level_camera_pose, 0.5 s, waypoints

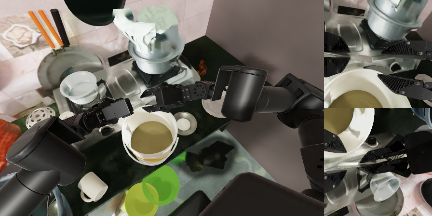R -63 503 354, -75 61 25, -17 -54 83, 35. L -145 530 354, 29 65 70, 36 61 -71, 10. Camera 819, 0 84 54, 100 0 0
R484626338425561525483446583035 L464633338529565570536561429010

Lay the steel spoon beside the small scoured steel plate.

R475634343426563523478445581035 L464632339529565571535561429000
